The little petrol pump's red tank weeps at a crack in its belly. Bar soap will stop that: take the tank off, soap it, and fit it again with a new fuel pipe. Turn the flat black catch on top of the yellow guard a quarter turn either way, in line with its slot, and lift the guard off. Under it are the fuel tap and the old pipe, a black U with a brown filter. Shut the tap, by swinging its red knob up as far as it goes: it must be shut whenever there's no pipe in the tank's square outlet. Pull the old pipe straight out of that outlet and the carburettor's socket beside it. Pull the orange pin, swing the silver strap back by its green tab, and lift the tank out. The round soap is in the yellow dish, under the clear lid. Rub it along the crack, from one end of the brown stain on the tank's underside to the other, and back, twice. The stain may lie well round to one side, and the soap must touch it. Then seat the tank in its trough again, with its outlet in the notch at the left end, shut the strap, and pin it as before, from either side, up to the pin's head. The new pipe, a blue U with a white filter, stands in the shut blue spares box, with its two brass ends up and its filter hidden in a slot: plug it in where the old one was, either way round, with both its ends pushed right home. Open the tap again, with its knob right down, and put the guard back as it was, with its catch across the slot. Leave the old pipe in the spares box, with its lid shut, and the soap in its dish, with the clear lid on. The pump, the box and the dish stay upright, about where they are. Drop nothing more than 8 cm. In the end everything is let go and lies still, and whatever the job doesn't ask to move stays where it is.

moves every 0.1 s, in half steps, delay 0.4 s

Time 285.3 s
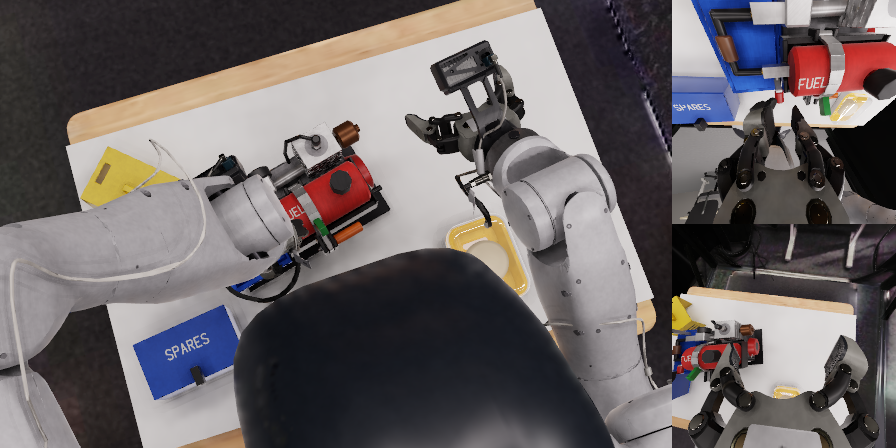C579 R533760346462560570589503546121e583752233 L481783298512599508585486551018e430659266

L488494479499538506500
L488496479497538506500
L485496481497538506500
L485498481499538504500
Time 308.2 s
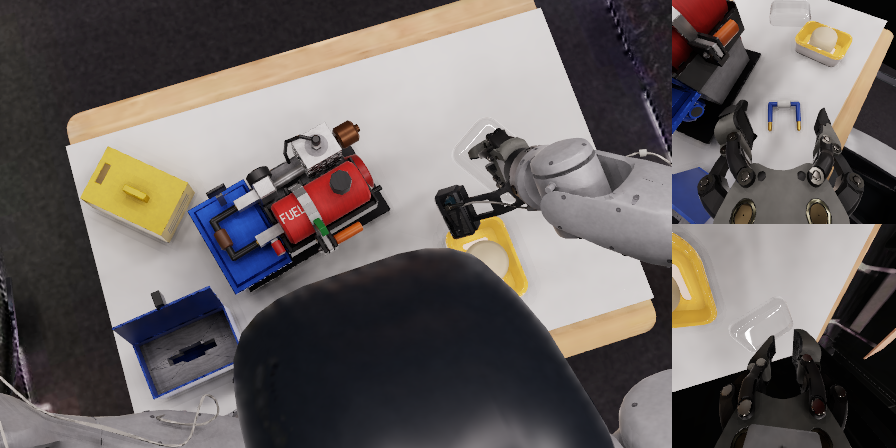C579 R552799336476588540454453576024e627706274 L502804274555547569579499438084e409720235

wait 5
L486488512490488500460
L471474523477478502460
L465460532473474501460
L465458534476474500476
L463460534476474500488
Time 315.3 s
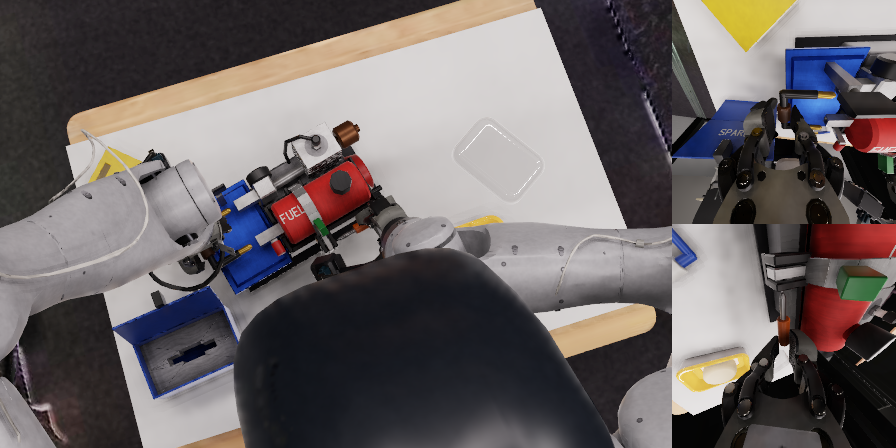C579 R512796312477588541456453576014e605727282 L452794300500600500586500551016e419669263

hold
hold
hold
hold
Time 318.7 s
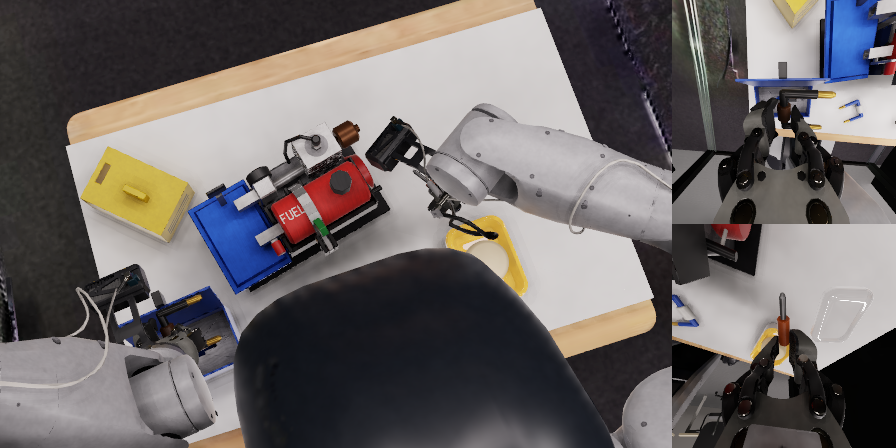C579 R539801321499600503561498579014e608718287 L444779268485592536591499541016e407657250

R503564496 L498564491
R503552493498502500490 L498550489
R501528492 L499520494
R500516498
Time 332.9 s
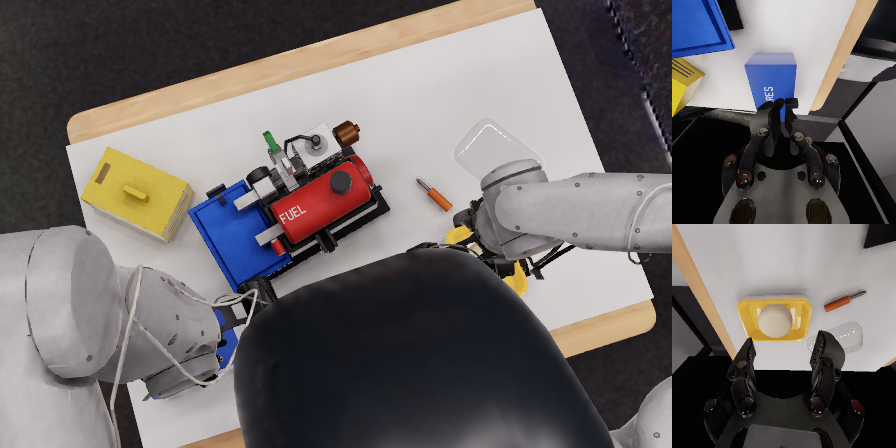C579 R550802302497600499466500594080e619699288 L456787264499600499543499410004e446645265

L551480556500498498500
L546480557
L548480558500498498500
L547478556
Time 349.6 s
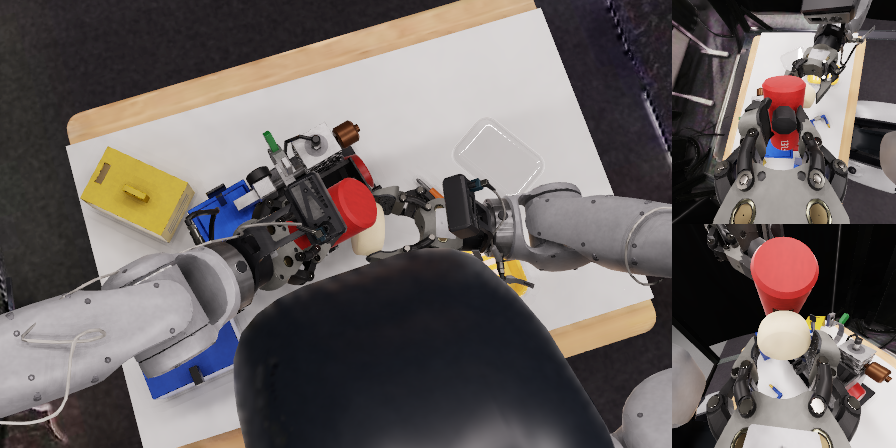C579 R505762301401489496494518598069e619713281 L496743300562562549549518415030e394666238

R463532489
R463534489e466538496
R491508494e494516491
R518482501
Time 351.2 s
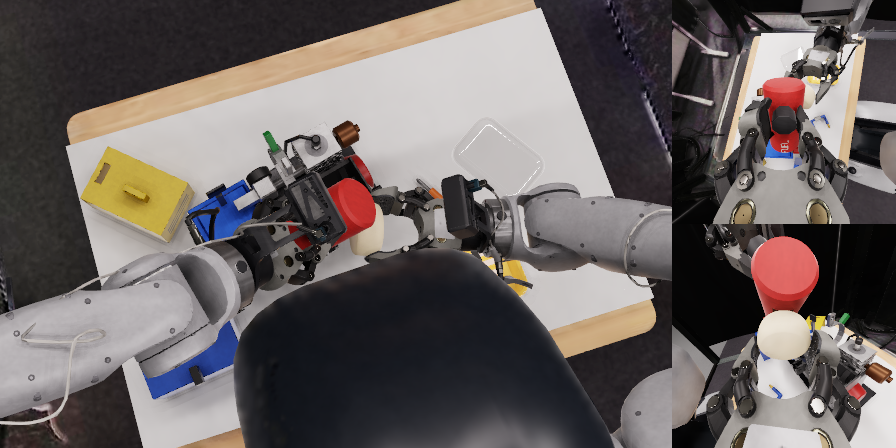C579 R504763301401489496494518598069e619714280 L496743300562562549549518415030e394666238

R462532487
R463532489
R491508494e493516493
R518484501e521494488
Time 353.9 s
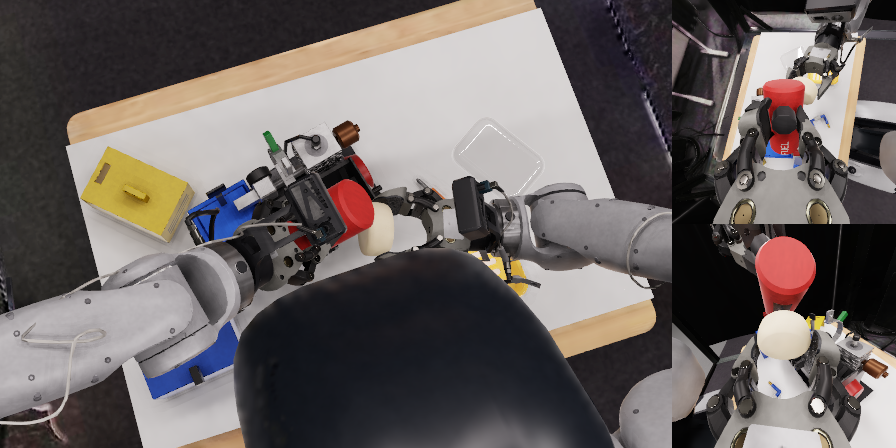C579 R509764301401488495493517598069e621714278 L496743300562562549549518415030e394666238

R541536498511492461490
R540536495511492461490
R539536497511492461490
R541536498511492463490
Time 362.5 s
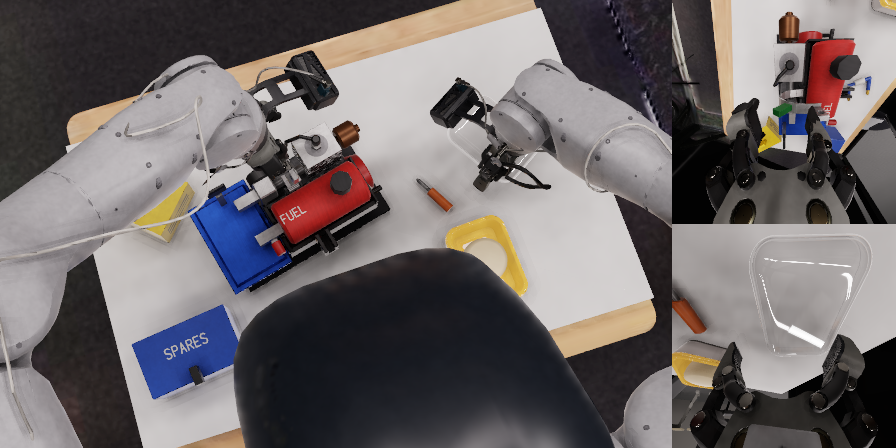C579 R563821340501600500565499576116e606717289 L479774329521597514552500415059e427670267

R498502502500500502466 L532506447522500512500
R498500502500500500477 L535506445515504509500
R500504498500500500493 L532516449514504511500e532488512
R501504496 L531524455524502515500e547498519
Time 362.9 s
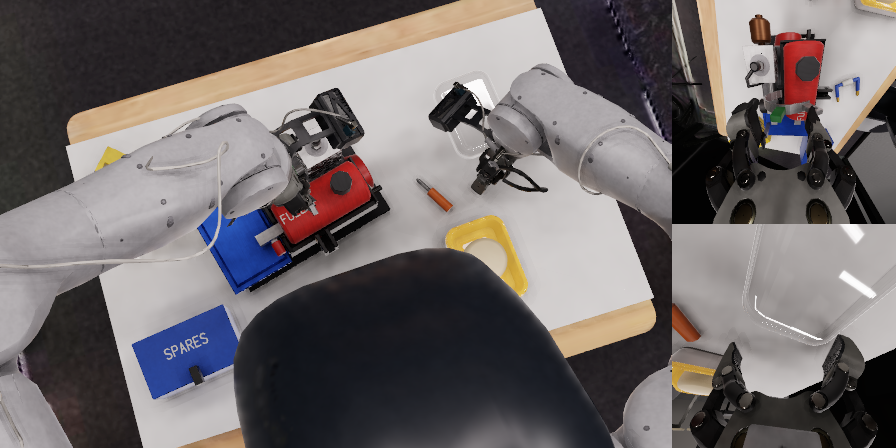C579 R563824340501600499565500576111e604719289 L485774320518596520552507415059e426666266

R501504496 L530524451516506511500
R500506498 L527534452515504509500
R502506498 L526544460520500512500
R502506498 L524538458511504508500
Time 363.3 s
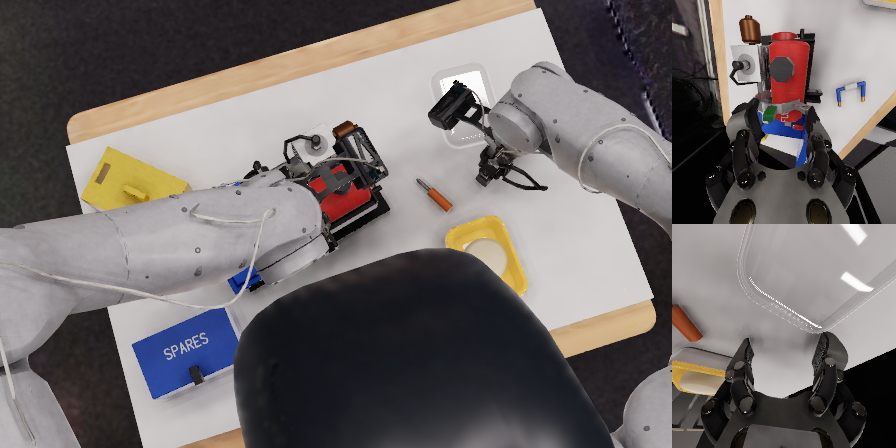C579 R562824340501600499565500576086e604719289 L490777311509594534552525418059e430665267

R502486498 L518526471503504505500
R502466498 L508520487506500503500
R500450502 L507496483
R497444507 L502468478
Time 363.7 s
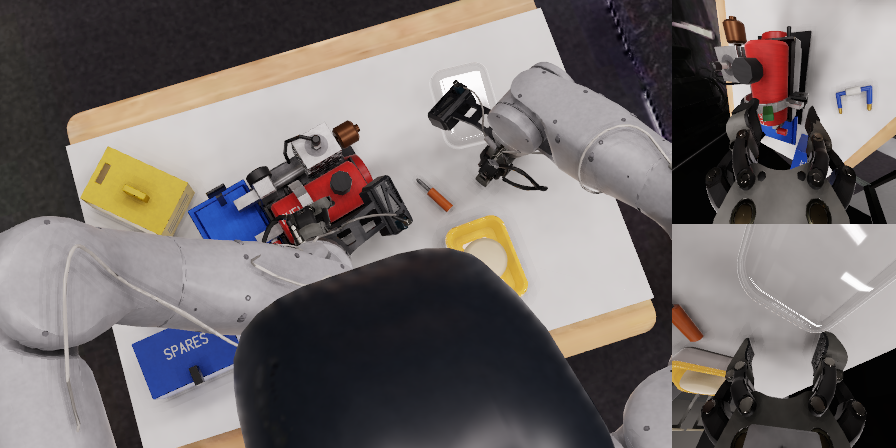C579 R562824340501600499565500576085e605718289 L495783303502589546548539422059e439669271

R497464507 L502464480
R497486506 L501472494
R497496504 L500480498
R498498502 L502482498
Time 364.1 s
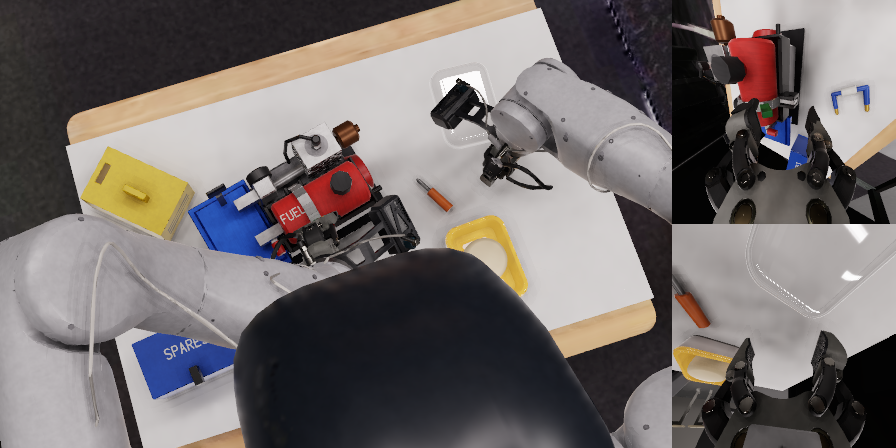C579 R563818339502600498565500576084e607716288 L496785299501588548547542423060e442671272

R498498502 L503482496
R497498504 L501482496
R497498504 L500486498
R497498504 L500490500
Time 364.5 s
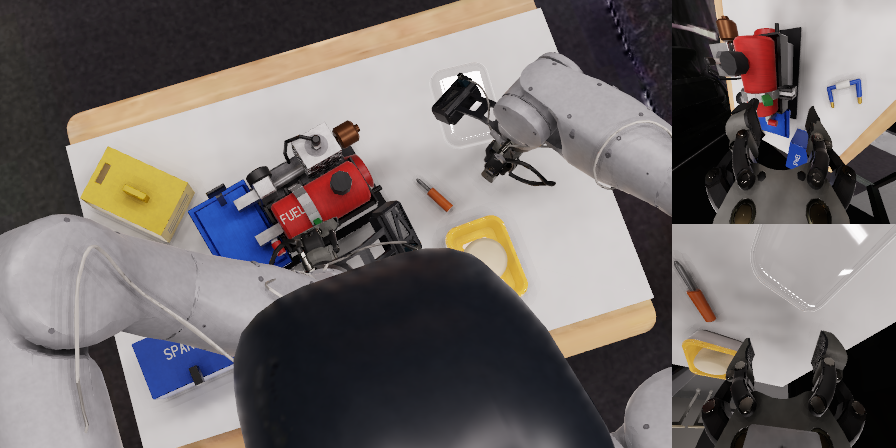C579 R563815339501600499565500576084e609715288 L496780297501588548547542422060e441667271

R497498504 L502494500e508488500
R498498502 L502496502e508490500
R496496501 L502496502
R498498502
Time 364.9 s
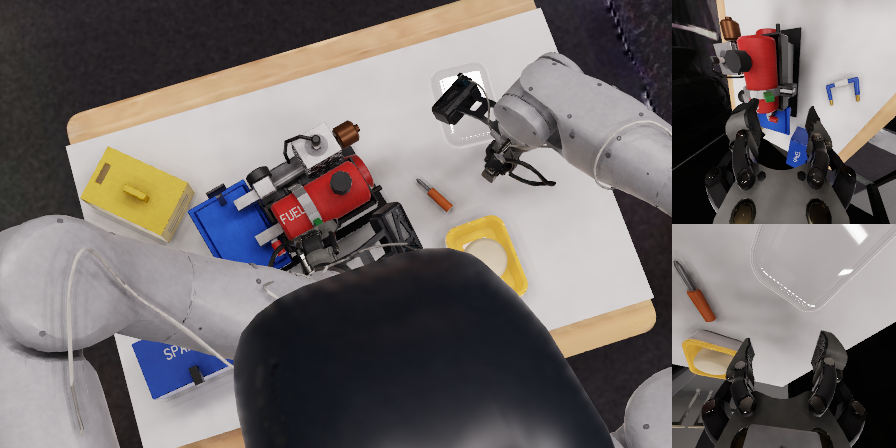C579 R563815339501600499565500576084e609715288 L496778296501588548547542422060e441665270

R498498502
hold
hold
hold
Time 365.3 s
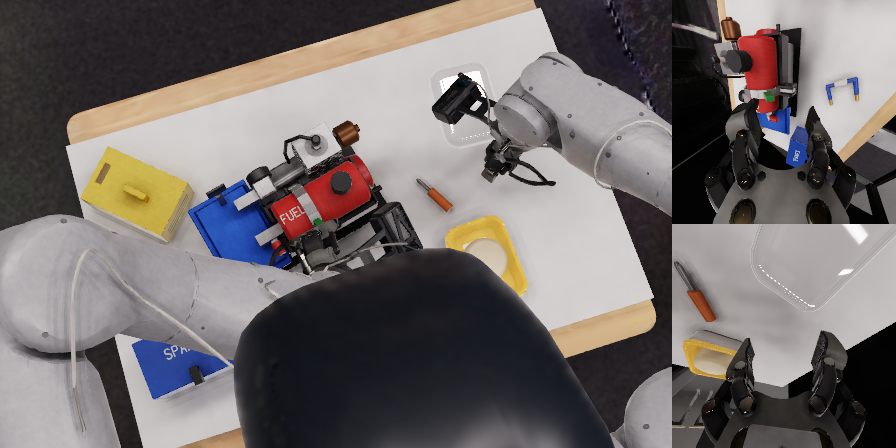C579 R563815340501600499565500576084e609715288 L496777296501588548547542422060e441664270

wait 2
L505504493495514503472
L511508486488530508472
L510510488488534510482
L508510491490532510500
R491500517500514500532 L508512487488532510500
R482500533500528500532 L510510488488534510500
R474500542502534500522 L510512490488534510500
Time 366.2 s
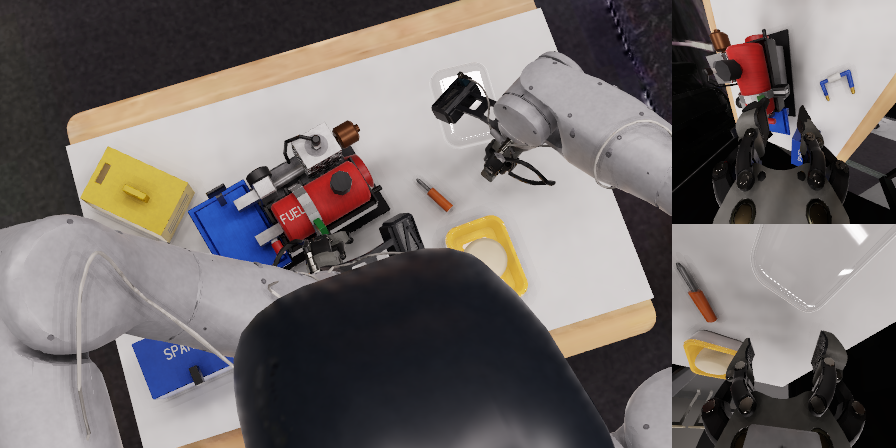C579 R562814340501600499565500576084e608715289 L498778294505590542534538414034e443661270

R472502540502534500505 L510516490488532510500
R474502540500534500500 L510524490488532510500
R474502540500536500500 L510532490488534510500
R474500540500536500500 L510542488488534510500
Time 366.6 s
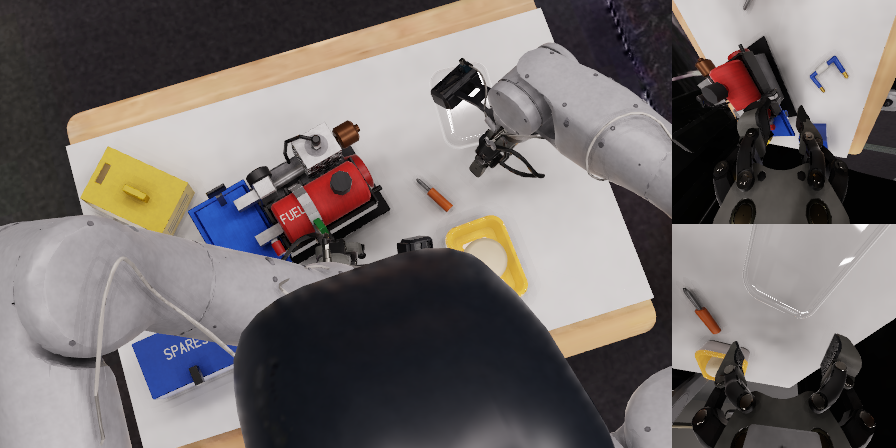C579 R560814344501600499574500567113e605716290 L501781290508594532509531405032e447659270

R472502540500534500500 L511550484488532510500e512546510
R474510540500532500500 L511556484486532508500e508558512
R473520536500532502500 L514560482484532507500
R484538519500518502500 L511560484486534510500
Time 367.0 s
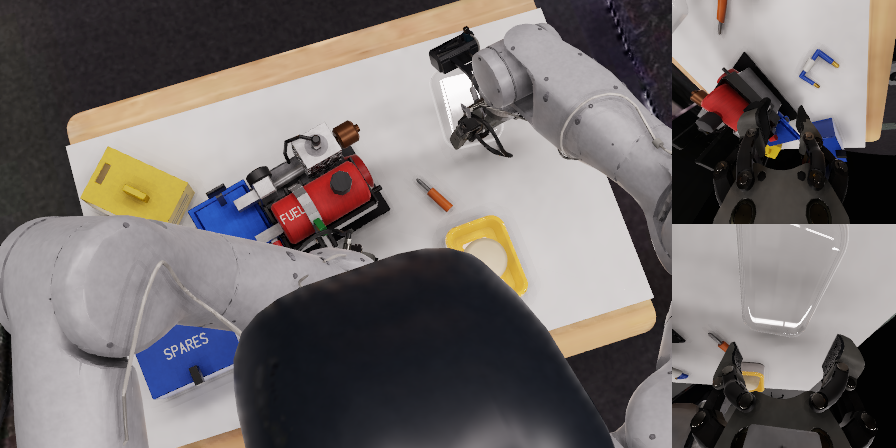C579 R556815352501600500589499546116e596718293 L503786288508597521483522404032e453660271

R493552505 L512560482488534510500e515566505
R499544496 L511558484488532510500e506574503
R499526494 L516558481486528508500
R499512496500500498467 L514534488491516502500
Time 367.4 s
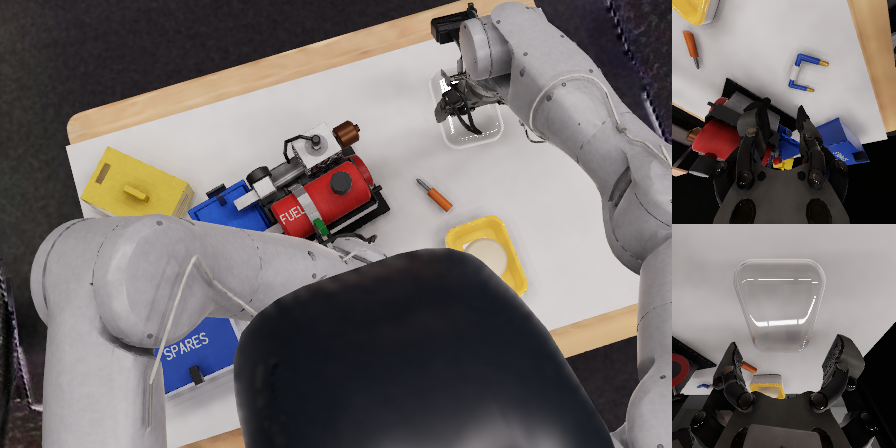C579 R552817359500600500597500525116e584720296 L506797284505599510459511409032e457669272

R502506498500500498467 L503514494
R503504496500500498478 L498502502
R503504496500500498487
R503504496498500500486
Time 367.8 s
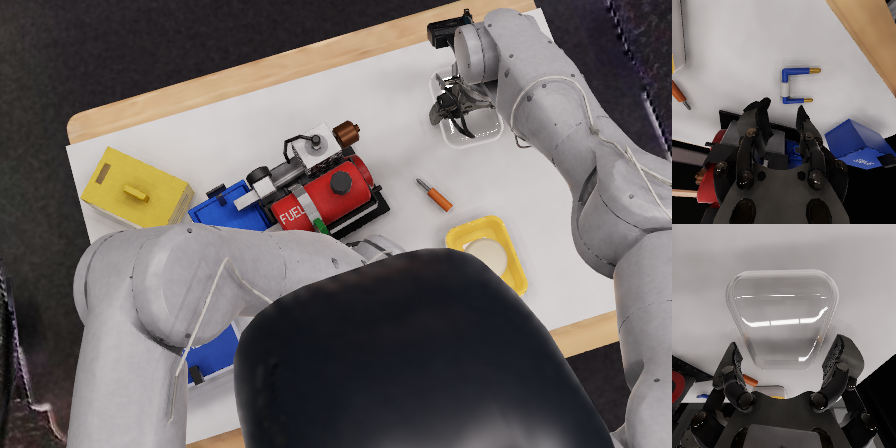C579 R551824360500600500597500524111e577722296 L508807281500600501440501420032e461680273

R504504499498500500486
R504482499
R505466497
R504462501 Le465528500
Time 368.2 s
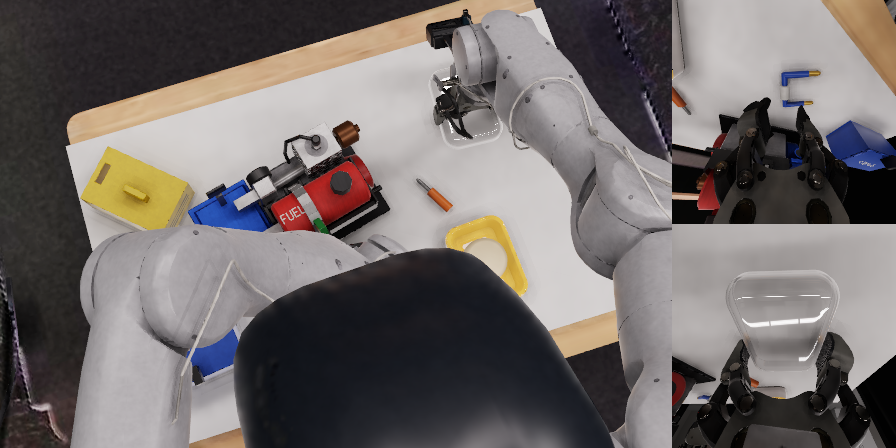C579 R550824360500600500597500524097e577722296 L508808281500600500439500421032e462681273

R504468501 Le458536498
R502474500 L505502495
R504480501 L505500497
R504482501
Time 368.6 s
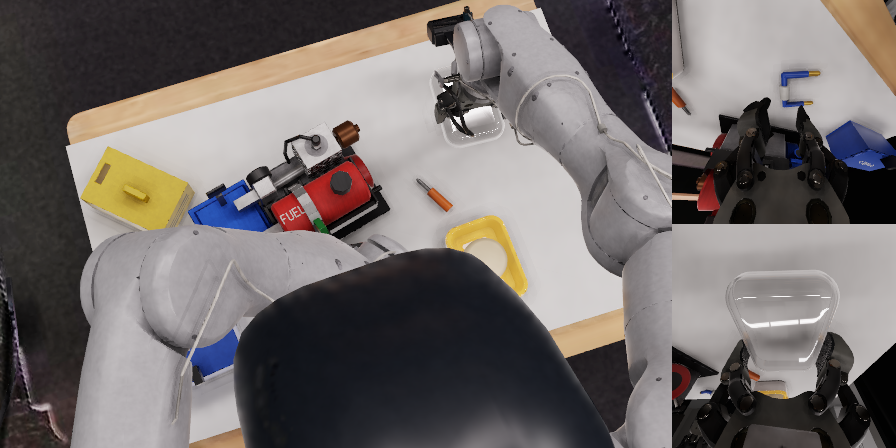C579 R551820359500600499597500524097e580721296 L508808281499600500438500421032e461682273

R502484500 Le476522496
R502486500 Le472528495
R502486500 L505500495
R502486500 L505500497
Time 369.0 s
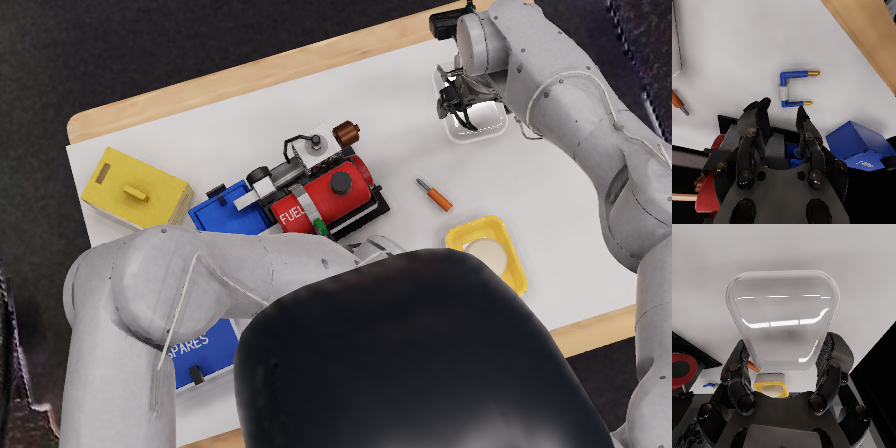C579 R551815359500600499597500524097e585719296 L508808281500600500439500421032e456686272

R502492500
Le492510499
Le492510499
hold
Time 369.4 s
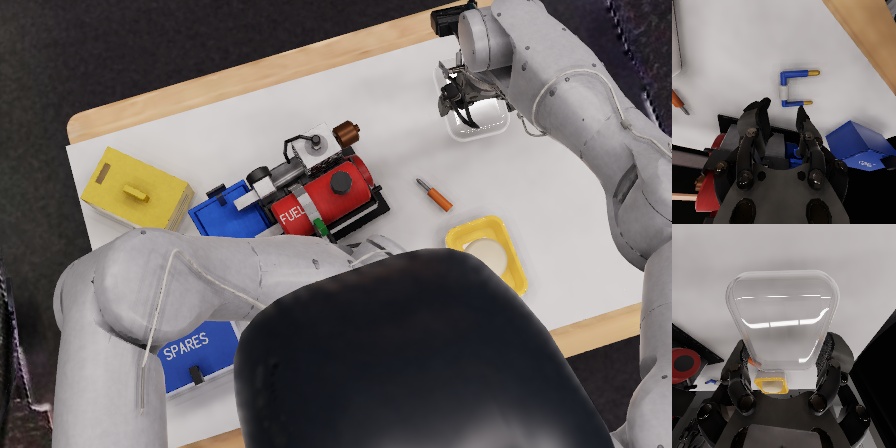C579 R551812359500600499597500524097e586718297 L508808281500600500439500421032e453689272

hold
hold
hold
R503498474500498500490 L500526502
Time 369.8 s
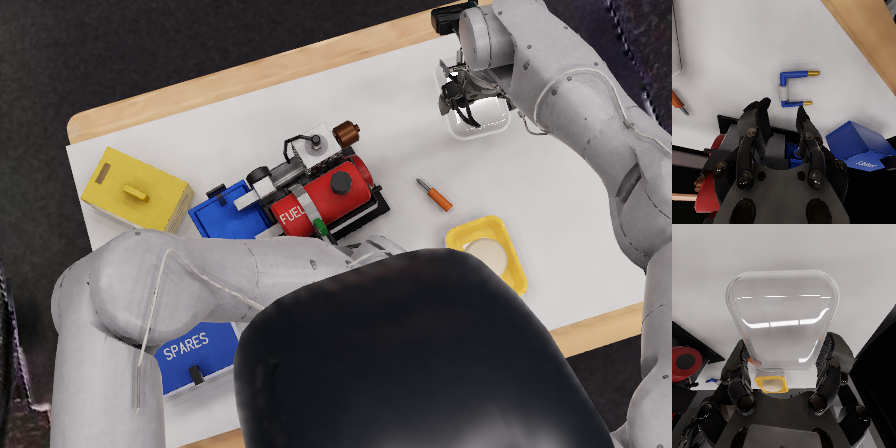C579 R551811360500600500597500524097e588718296 L508808281500600500439500421032e452691272

R504496448 L500552502
R509498428500496500490 L496556497
R510496425 L499546496
R510496425500496500490 L500540498e499544486
R510496425500494500490 L500526498e492538486
R510496425 L503514496
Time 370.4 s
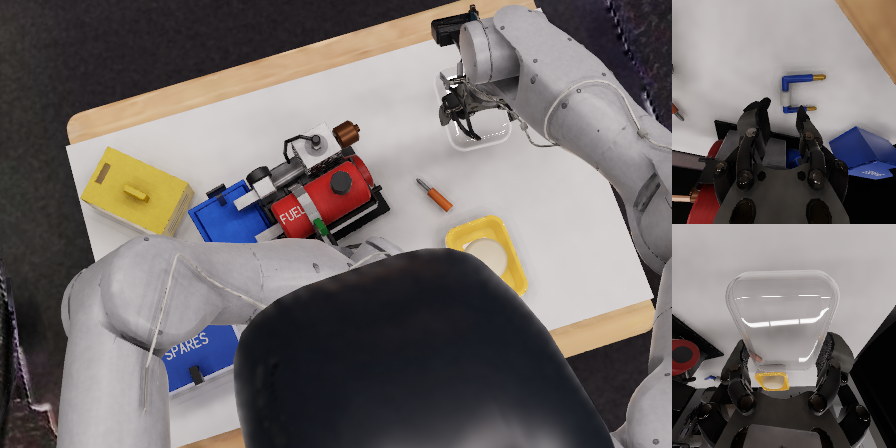C579 R551810353500600500597500524097e594718294 L508814282500600500439500421032e453695271

R510496425500496500490 L502508500
R508496424 L500506500500500500468
R508496424498496500490 L502502498500500500468e489516494
R508496424498494500490 L500500498500500500480e487516493
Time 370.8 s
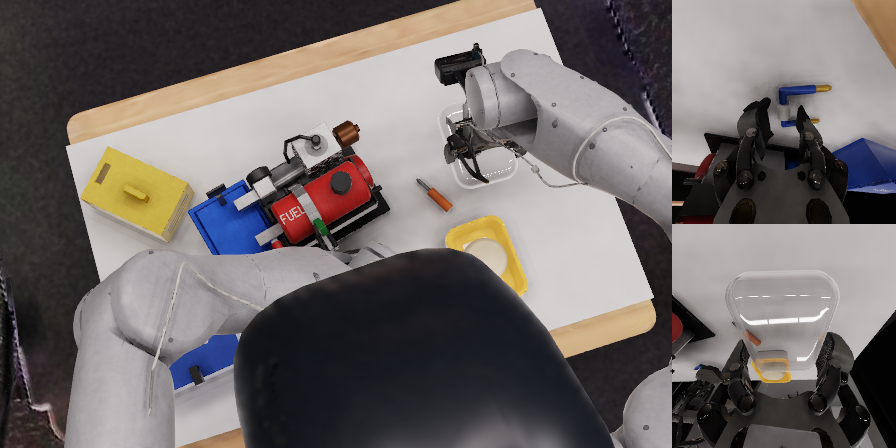C579 R552809340500600500596500526097e605718289 L507821281500600500439500421032e453702269

R508496424 L502502498500498498484
R511498421500496500490 L502502498500500500484
R509498420 L502500498500500500484
R511502421498496500490
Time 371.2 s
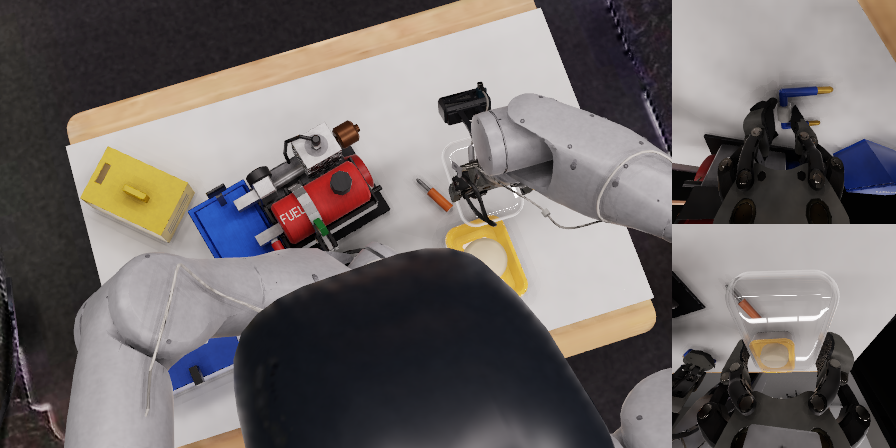C579 R553807324500600500596500529097e614717283 L508822282499600500439500421017e453704268

R509506420498494500490 Le489514494
R508508422e523506466 Le489516492
R506534446e508522469 L503482496
R504558468 L503462496
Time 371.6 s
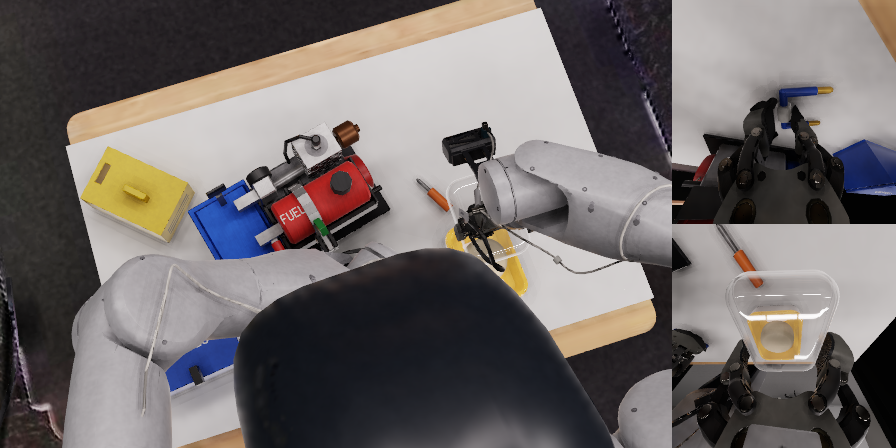C579 R555806309500600501595500531097e621715277 L507822282499600500439500421017e452705267

R503550486 L502448502
R500528492 L499446506
R498512498500498500520 L499468504
R500506498500498500520 L501488504
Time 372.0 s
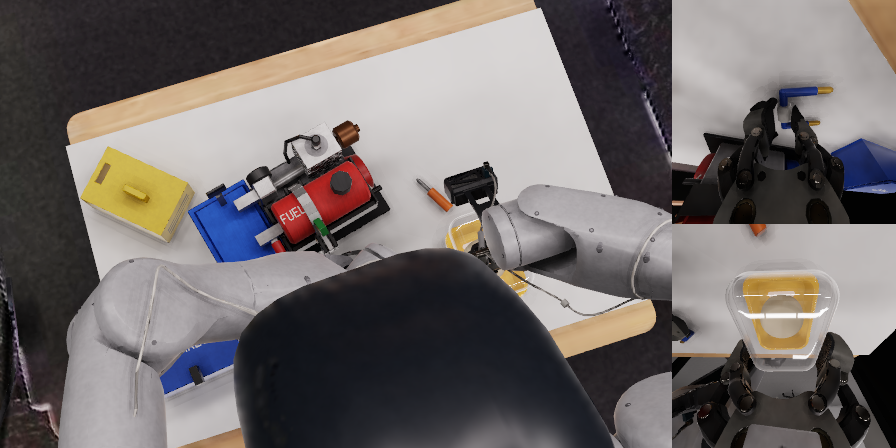C579 R556810298500600500595500533097e624716272 L508820281499600500439500421017e450706267

R500504500500498500516
hold
hold
hold
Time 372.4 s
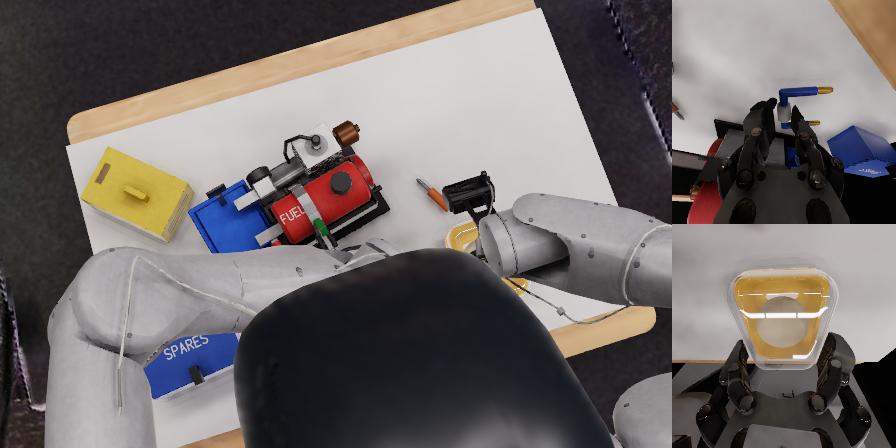C579 R556815296500600500595500533107e623719271 L508812281500600500439500421017e447701268

hold
R500470500
R500440500
R499452504
R487466526502488500500e495500507
R476466542500478498500e482506521
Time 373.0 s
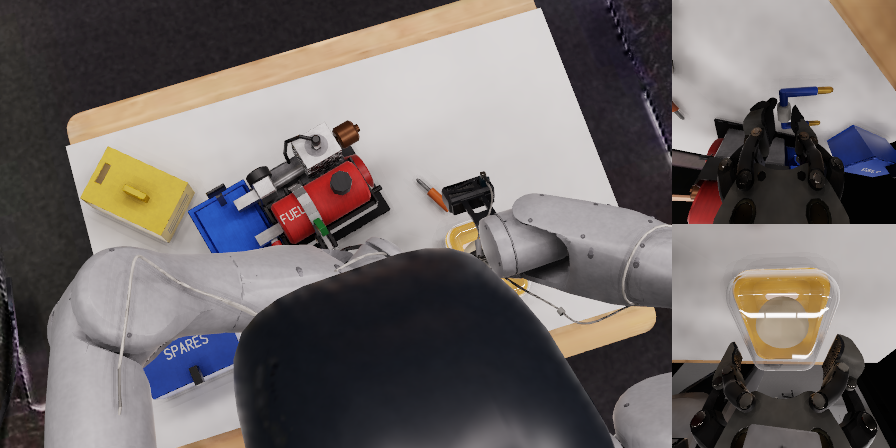C579 R556815296500600499594500533116e623718271 L508812281500600500439500421017e447701268

R460476564502472502460
R457492569502468502460
R473502546502480500460
R474502540502482500460
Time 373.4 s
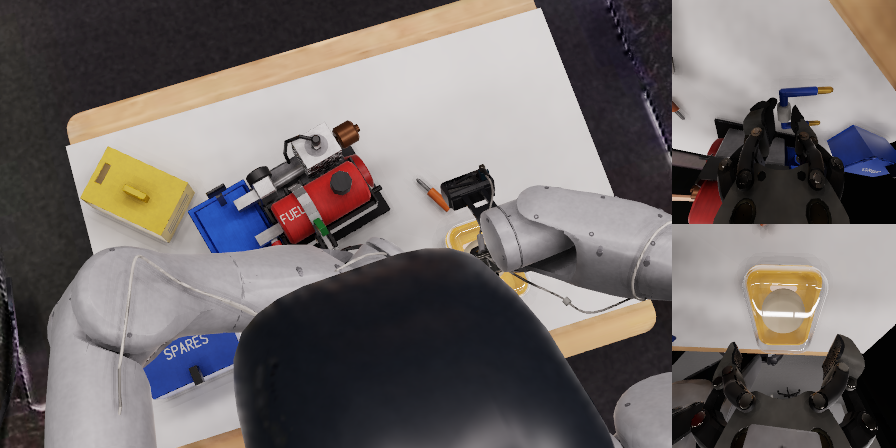C579 R555806298501600499592500539116e623716273 L508812281500600500439500421017e447701269

R476504540500478500460
R474500542500480500469
R480500529500488500485
R483502523502490500495e481490523
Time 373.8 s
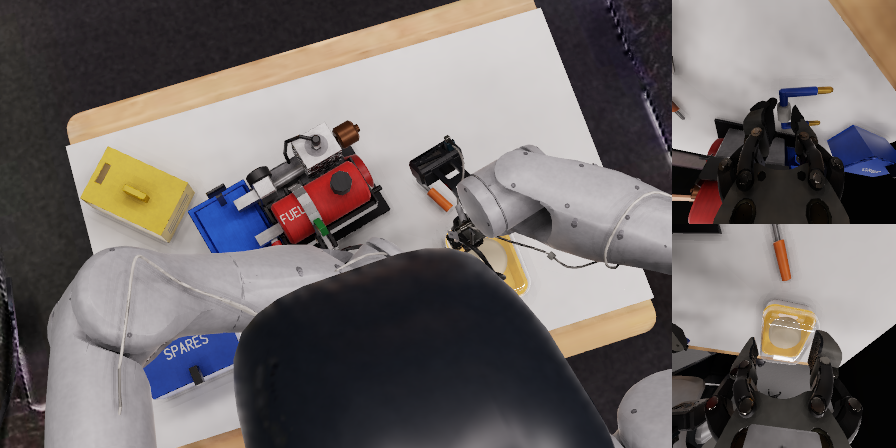C579 R548805309500600500583500556066e617718279 L508812281500600500439500421017e447701269

R488502520500490500500e485486524
R490500521500490500500
R490500519502492500500
R492500513500494500500
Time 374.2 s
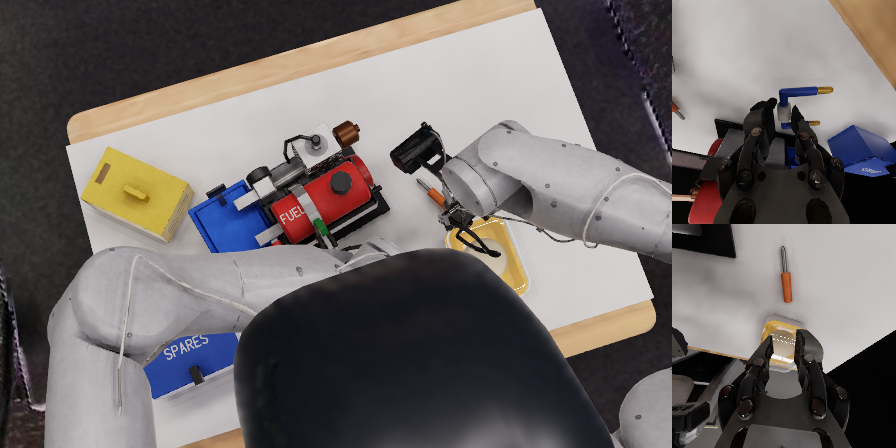C579 R544805315500600500576500565029e612719283 L508812281500600500439500421017e447701269

R492500513500494500500
R492500513500494500500
R492502511500494500500e489488516
R495500507e493486515
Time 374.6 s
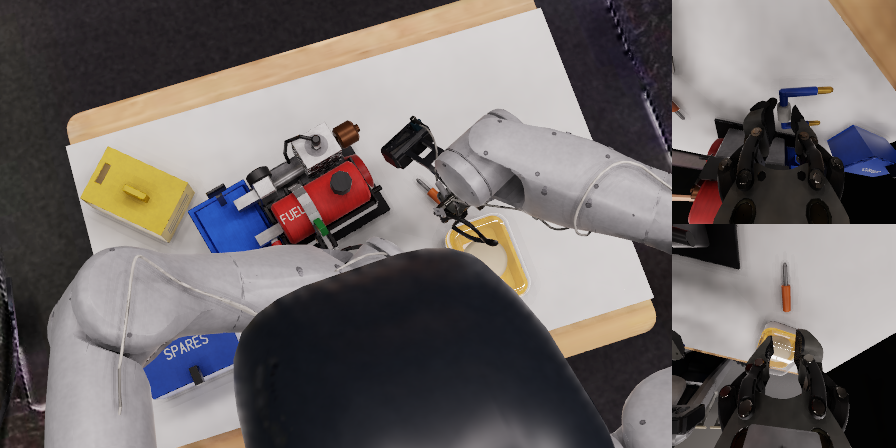C579 R542805319500600500571500570029e609718286 L508812281500600500439500421017e447701269

R499498506
hold
hold
hold
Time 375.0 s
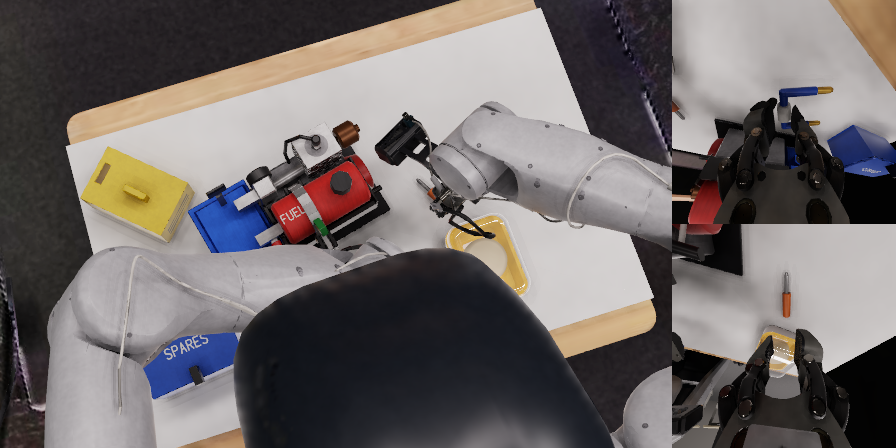C579 R541806321500600499569500573029e607717288 L508812281500600500439500421017e447701269

R500530502 L489488504500486500490
R501560504500502500500 L479476506498472500490
R504558499 L480478508498476498490
R503558496 L480476508500474498490
R500566500 L474470507500464500490
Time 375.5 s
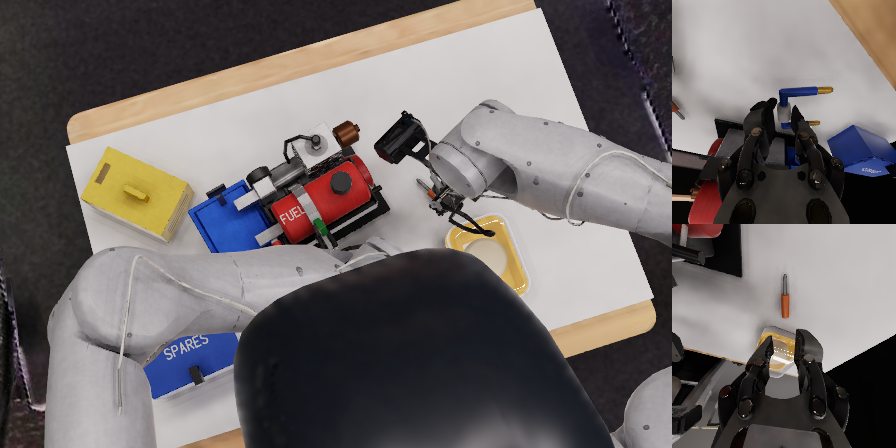C579 R540806322500600500568500573029e607717289 L507811281500600500441500420017e446700268

R503552494 L470464511498460498490
R503528493 L470464511498460498490
R500510498500500500472 L470464511498462498490
R500504498500500500472 L470464511498462498490
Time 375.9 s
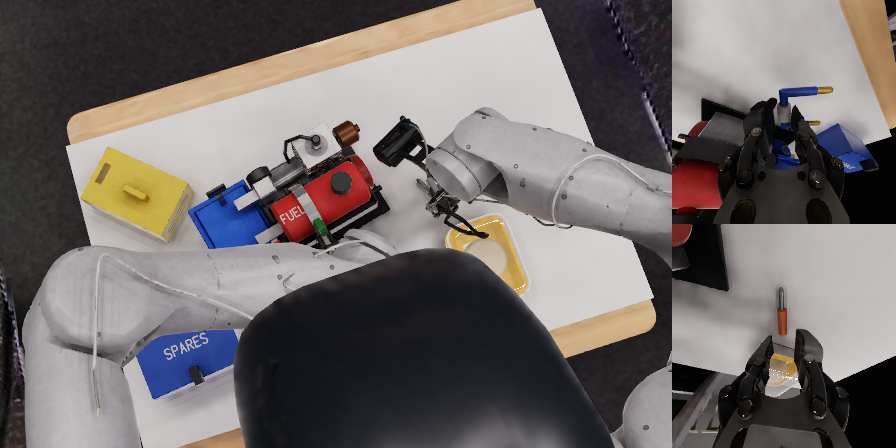C579 R541817323500600501569500573029e603720288 L503807282500600499458500409017e440698268

R500502498500500500484 L469464513498460500490e465474493
R500502498500500500488 L470466511498460500490e467474492
R500502498500500500488 L469464513500462498490
R500502498500500500488 L468464510500462498490
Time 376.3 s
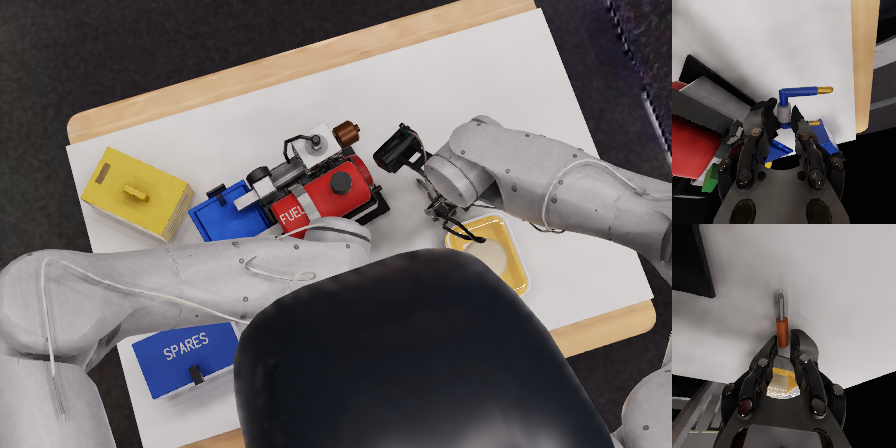C579 R541823323500600500569500572015e601723288 L497799284502600498486499401017e432695266

R500482498 L470464511498460498490
R500462498 L472466509498460498490
R500448502 L470468511500460500490
R499444506 L470468511498462500490
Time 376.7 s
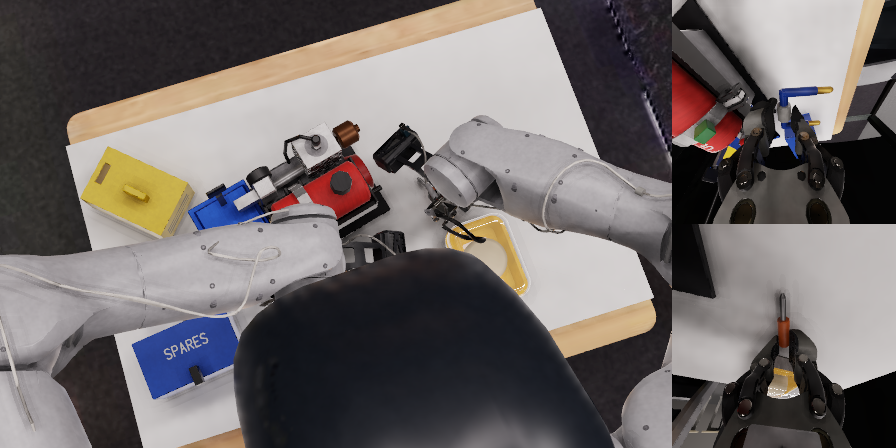C579 R541823323500600500569500572013e601723288 L492793286503600498511498401017e425691265

R499466504 L470474511498462498490
R501486504 L469478513500460498490
L470484509498460498490e475486483
L472488509498462498490e477486483
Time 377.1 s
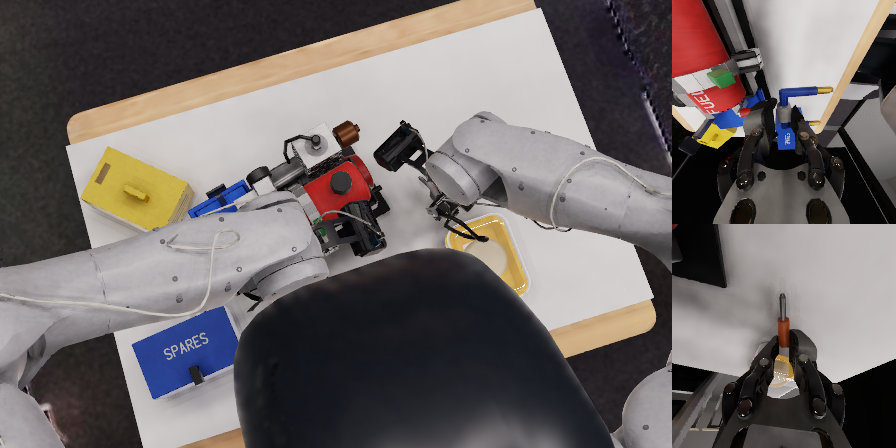C579 R541816322500600500569500573013e604720288 L486786287504600498542496410017e417689261

L468494510500462500490
L468498508498460500490
L470500509498460498490
L472502509498460498490
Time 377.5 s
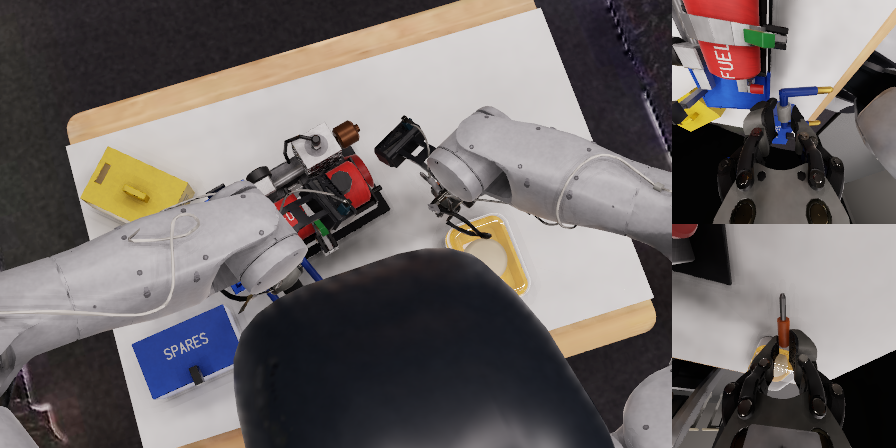C579 R541813322500600500569500573013e605719288 L480781289507600498566494425017e411687257

L470504509498460498490
Re497490507 L470506507498460498490
Re496490509 L470508509498460498490
L470508509498460498490
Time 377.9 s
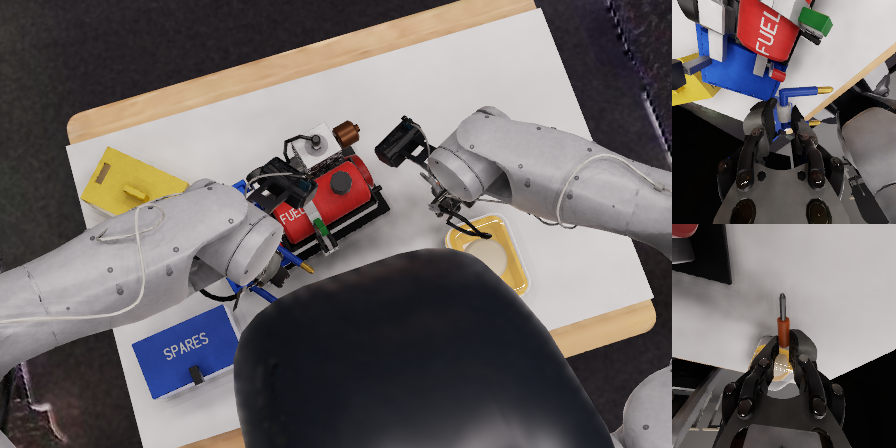C579 R541813322500600500569500573013e605719288 L474780291507600500585494447017e407687253

L470510509498460498490
L470514509498460498490e487506483
L470518507498460498490e489508484
L464520508498460500490
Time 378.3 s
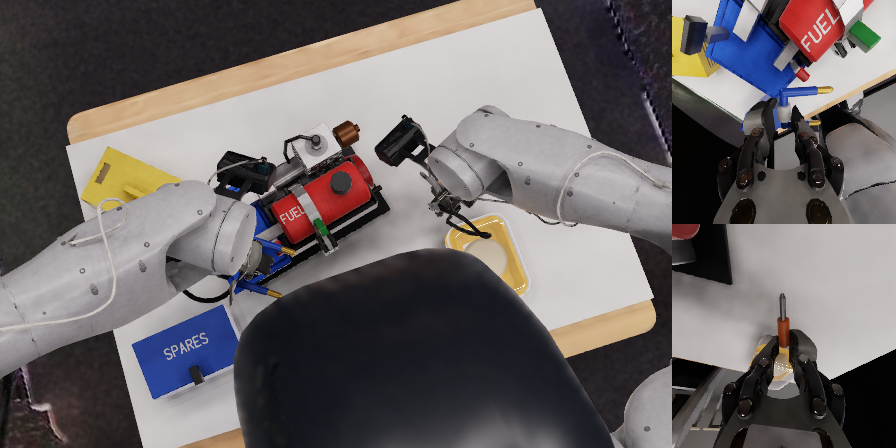C579 R541813322500600500569500572013e605718289 L468781293508600501596492474017e403689249

L466522506498460500490
L468524506498460500490
L470526507496460497490
L470526509496460497490
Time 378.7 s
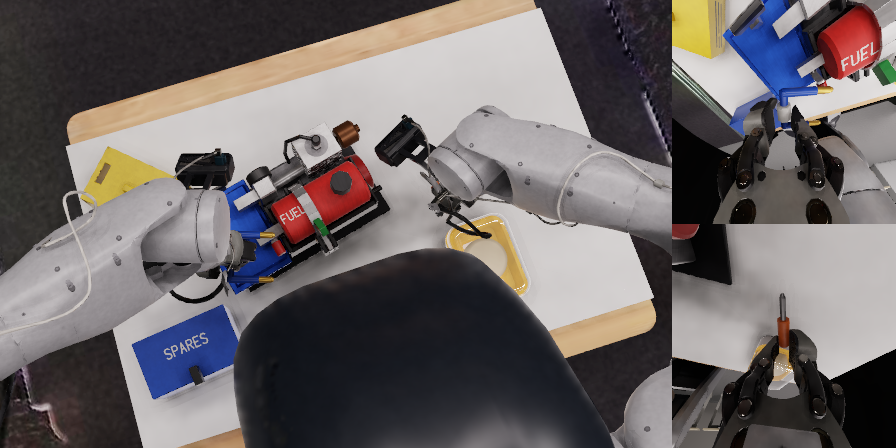C579 R541813322500600500569500572013e605718289 L462783295509600503600491502017e401692245

L468528508498460498490e497518485
L472528507498464500490e498492500
L477522502498476502490
L487518506500490502490
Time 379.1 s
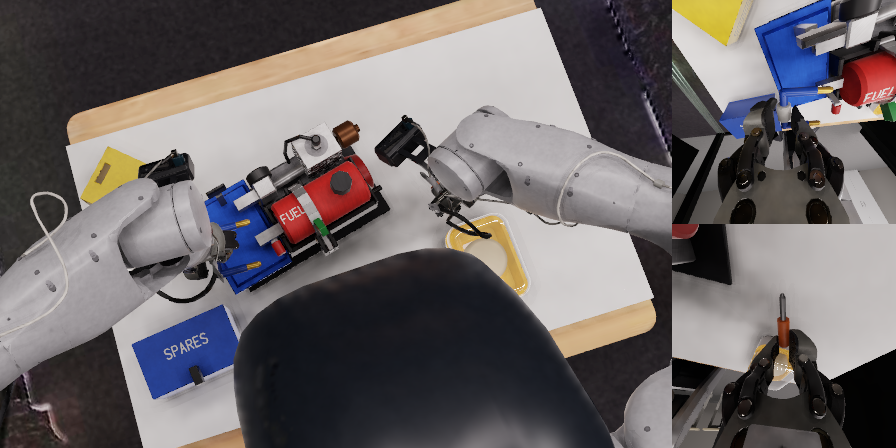C579 R541813322500600500569500572013e605718289 L456787297509599504595490530017e399696241

Re497492507 L495520505
Re497490507 L499522504
L500522500e508492514
L498520502500498502490e507488516
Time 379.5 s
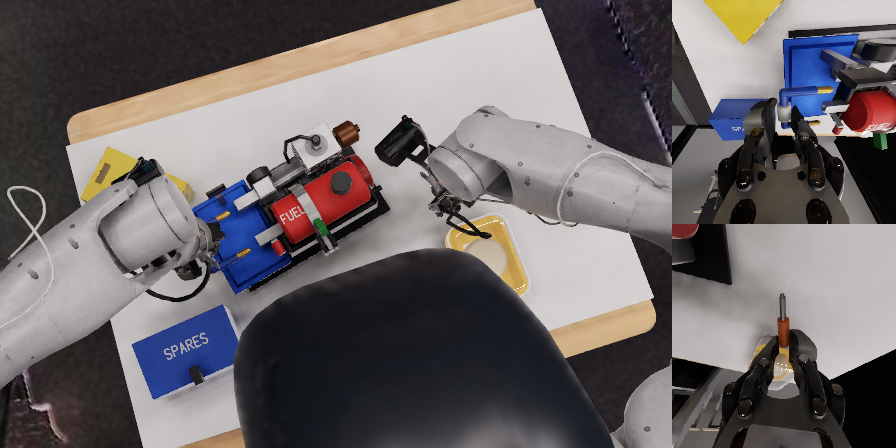C579 R541813322500600500569500572013e605717289 L453792298510599505586489550017e399697241

L493516505
L497514506500498500490
L498512502
L498510498e504490509
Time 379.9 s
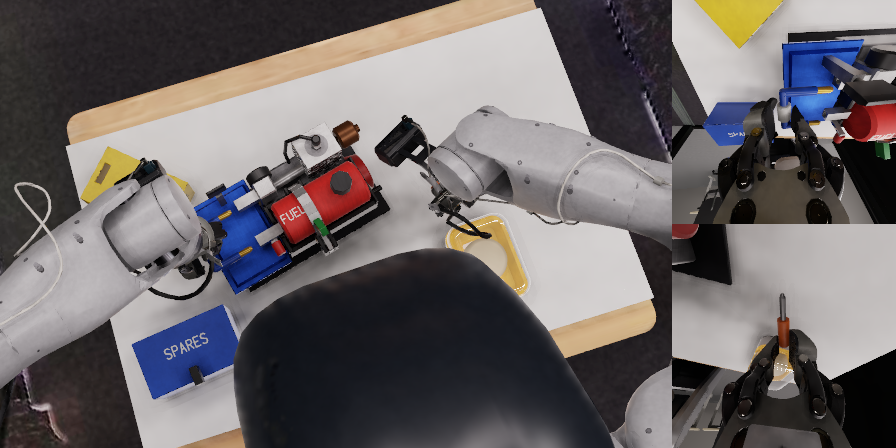C579 R541813322500600500569500572013e605716290 L453795299510599505585489551017e400697242

L498506500e502488509
L494502501
L496502501
hold
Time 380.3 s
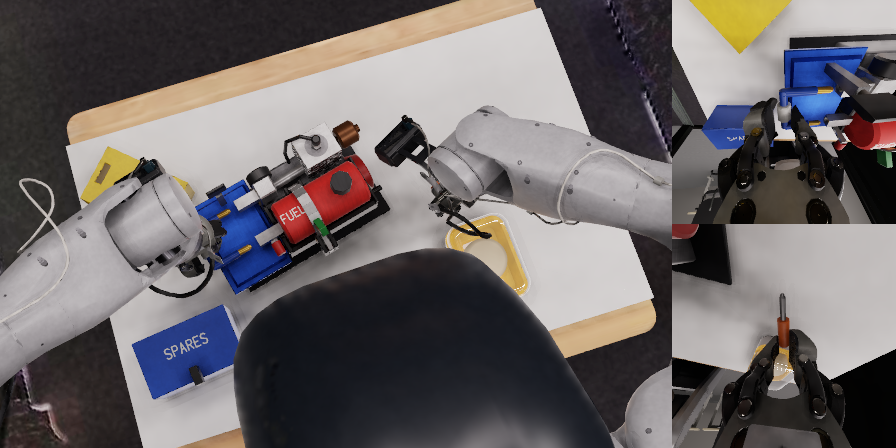C579 R541813322500600500569500572013e605716290 L453797300510599505585489552017e401697244

hold
hold
hold
R492466499504490499490
